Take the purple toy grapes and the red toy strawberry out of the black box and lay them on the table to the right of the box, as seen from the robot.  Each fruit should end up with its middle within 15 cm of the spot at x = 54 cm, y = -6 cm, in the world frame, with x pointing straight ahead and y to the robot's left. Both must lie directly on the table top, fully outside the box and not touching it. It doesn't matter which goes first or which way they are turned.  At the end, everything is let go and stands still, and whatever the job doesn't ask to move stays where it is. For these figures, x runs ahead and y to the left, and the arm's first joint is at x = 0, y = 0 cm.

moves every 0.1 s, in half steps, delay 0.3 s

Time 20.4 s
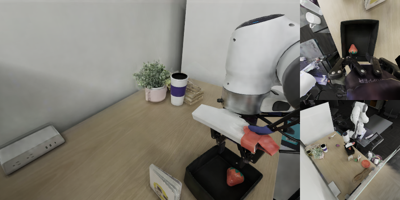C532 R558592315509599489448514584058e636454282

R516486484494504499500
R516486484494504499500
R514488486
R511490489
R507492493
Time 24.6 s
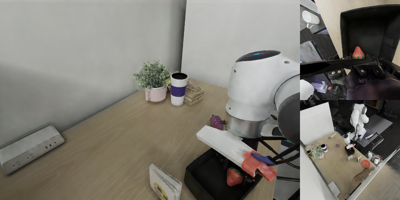C532 R561606310508599486449516585058e630458284

R500498502500500500460
R500498502500500500460
R500498500500500500460
R500498500500500500460
R500496500500500500460
R498478502500500500460
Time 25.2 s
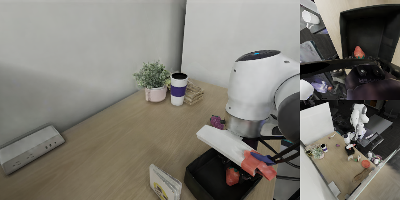C532 R561606311508599487450516585042e630458284

R497460506
R496424512
R498392518
R519378543
R539376570
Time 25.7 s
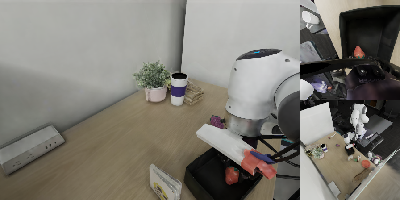C532 R560604311508599487450515585042e633457283

R570408598
R592440615
R605470624
R613488623501498494490
R612502617501496494490
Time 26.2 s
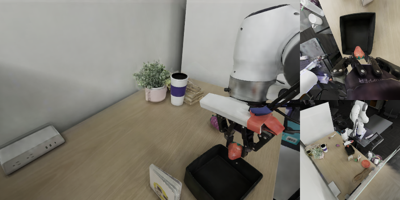C532 R564586324506599486450515585042e642451283

R608510615501496494490
R596538603501496494490
R585568594501498494490
R560598570
R538616547
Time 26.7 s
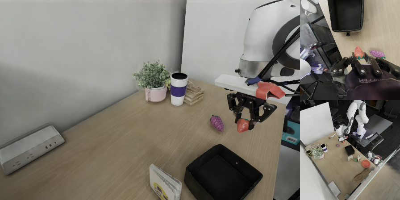C532 R583586347506599486450515585042e645451289

R515610526
R502594512
R493564509
R489540509
R489520511
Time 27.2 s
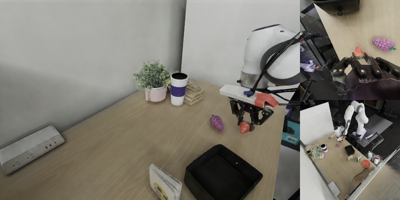C532 R592604355509599487450516585042e640456295

R491508511
R491504509
R493504507
R493504507
R495504505
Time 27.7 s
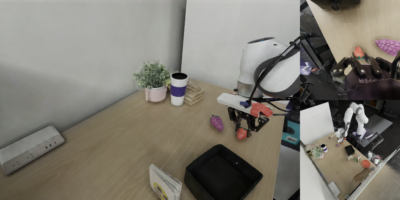C532 R592608355509599487450516585042e636460298

R497504506
R498504502
hold
hold
hold
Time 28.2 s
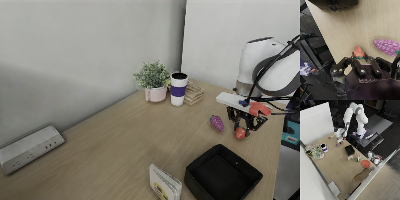C532 R591609356508599487450516585042e636460299

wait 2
R502500498498500500540
R502498498498500500540
R502498498498500500540
R502496500500500500539
R500478502500500500529
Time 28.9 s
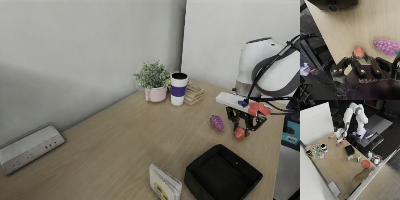C532 R591609356508599487450516585049e636460299

R498462504500500500520
R497430508500500500511
R497400510
R498374512
R502360512
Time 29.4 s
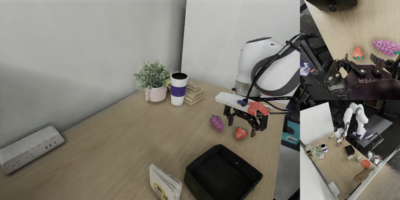C532 R590607357508599486450516585088e637459298

R505370509
R507386505
R510424499503500494500
R512456498503502494500
R515480496503502492500
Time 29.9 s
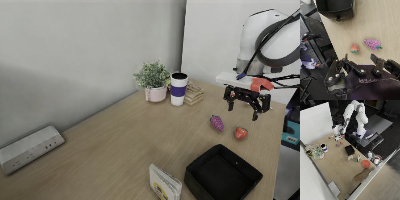C532 R587587360506599485448516584088e644454294

R515490496503502492500
R514492498503502492500
R514490498503502492500
R510490499503502494500
R506490499
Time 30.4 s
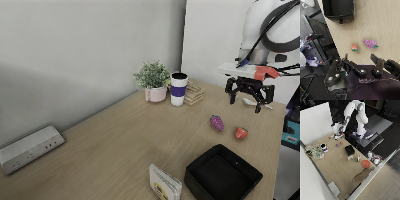C532 R587583360506599485448516584088e647452292

R504492499
R502494498
R502496498
hold
hold
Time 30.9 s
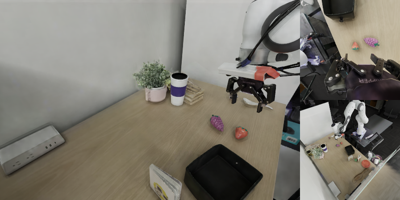C532 R589582360509599486449516585088e647452292

R502502498
R502504498
hold
hold
hold
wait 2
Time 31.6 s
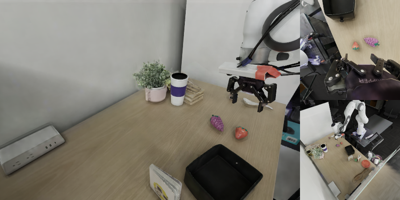C532 R589582360509599486450517585088e647451292

hold
hold
hold
hold
hold
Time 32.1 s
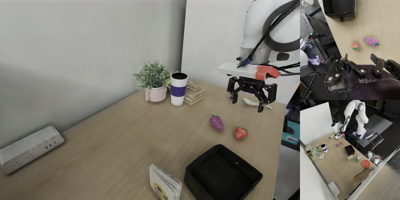C532 R589582360509599486450517585088e647451292

hold
hold
hold
hold
hold
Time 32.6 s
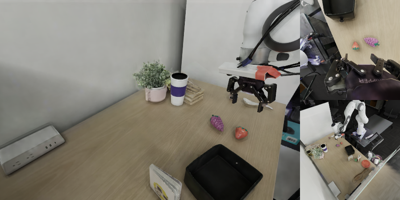C532 R589582360509599486450517585088e647451292

done
